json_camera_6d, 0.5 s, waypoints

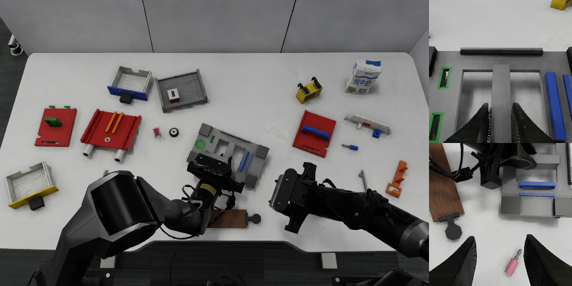R 141 110 745, -48 1 88, 32 -93 18, 40. L 28 45 872, 35 -53 77, 92 36 -17, 16. Camera 840, 0 -43 -90
{"right": {"position": [0.141, 0.110, 0.745], "rotation": [-0.818, -0.367, -0.442, 0.320, -0.930, 0.181], "gripper": 0.040}, "left": {"position": [0.028, 0.045, 0.872], "rotation": [0.188, -0.768, -0.612, 0.916, 0.362, -0.173], "gripper": 0.016}}

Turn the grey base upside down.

{"right": {"position": [0.128, 0.091, 0.750], "rotation": [-0.638, -0.701, -0.319, 0.586, -0.710, 0.391], "gripper": 0.040}, "left": {"position": [0.022, 0.021, 0.834], "rotation": [0.111, -0.814, -0.570, 0.931, 0.286, -0.228], "gripper": 0.000}}
